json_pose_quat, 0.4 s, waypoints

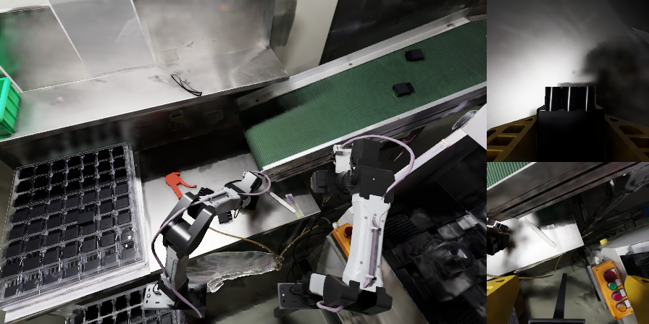R 274 -276 316, 50 -1 -87, 1 -100 2, 94. L 363 -15 19, 43 -14 -89, -34 -94 -1, 49. Camera -117 21 983, 57 -2 -82, -1 -100 2
{"right": {"position": [0.274, -0.276, 0.316], "rotation": [0.009, 0.966, 0.007, 0.258], "gripper": 0.094}, "left": {"position": [0.363, -0.015, 0.019], "rotation": [0.034, 0.958, -0.167, 0.229], "gripper": 0.049}}

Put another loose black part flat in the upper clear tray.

{"left": {"position": [0.334, 0.015, 0.099], "rotation": [0.038, 0.956, -0.164, 0.240], "gripper": 0.008}}
